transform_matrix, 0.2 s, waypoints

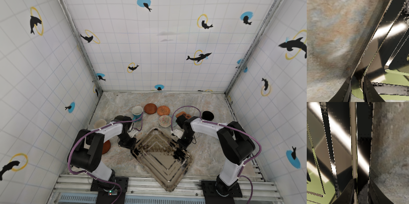R 221 -114 19, -19 16 -97, 72 -64 -25, 17. L 206 210 22, -12 -23 -96, -29 -92 26, 14. Camera -124 46 864, 66 3 -75, 4 -100 -1
right matrix: 0.662 0.725 -0.192 0.221 0.750 -0.642 0.160 -0.114 -0.007 -0.250 -0.968 0.019; gripper: 0.017
left matrix: 0.950 -0.288 -0.121 0.206 -0.310 -0.922 -0.233 0.210 -0.045 0.259 -0.965 0.022; gripper: 0.014

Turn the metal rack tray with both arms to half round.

right matrix: 0.550 0.799 -0.243 0.241 0.835 -0.534 0.136 -0.114 -0.021 -0.278 -0.960 0.024; gripper: 0.000
left matrix: 0.989 -0.143 -0.043 0.197 -0.149 -0.953 -0.265 0.208 -0.004 0.269 -0.963 0.026; gripper: 0.000
